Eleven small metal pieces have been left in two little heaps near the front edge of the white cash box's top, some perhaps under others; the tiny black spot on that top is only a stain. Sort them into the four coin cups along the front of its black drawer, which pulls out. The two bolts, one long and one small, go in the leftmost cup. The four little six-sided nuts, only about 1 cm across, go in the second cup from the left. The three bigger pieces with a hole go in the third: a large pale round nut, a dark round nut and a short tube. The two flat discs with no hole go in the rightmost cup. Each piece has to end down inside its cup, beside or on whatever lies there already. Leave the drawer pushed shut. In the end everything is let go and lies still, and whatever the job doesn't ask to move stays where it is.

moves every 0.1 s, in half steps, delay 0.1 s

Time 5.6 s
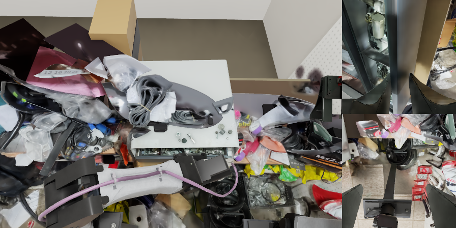C561 R602625314501587549600500499087 L509685306507585553502553415023

L481520437446502507490
L482520425446502505490
L484522419450502505490
L483524403460500506490
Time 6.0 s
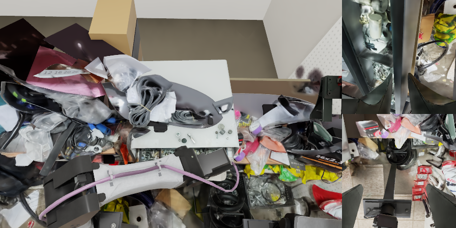C561 R602625314501587549600500499087 L509685300507593537502537407020

L482524383468500506490
L481526371474500505490
L478526363474500505490
L479524379474498505490
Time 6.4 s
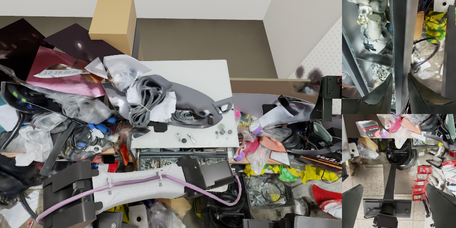C561 R602625314501587549600500499087 L509685290507594533501533405020

L480524397476498505490
L480522419478498505490
L480522431478498505490
L479520445478500505490
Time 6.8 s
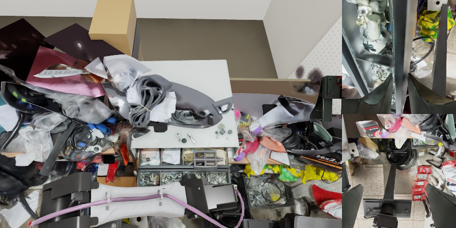C561 R602625314501587549600500499087 L509686280506595531501531405020

L479520453480500505490
L479520455480500505490
L477520455480500505490
L478520457480500507517
L476520457480500507517
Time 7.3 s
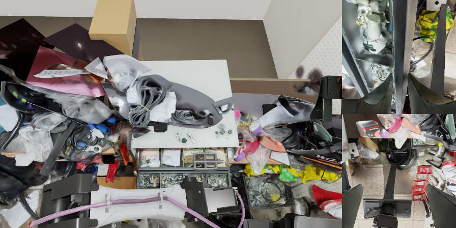C561 R602625314501587549600500499087 L509686279506595531501531405020

L478520459480500505515
L492506470486498501500
L497502476488498499500
L499498484492498498500
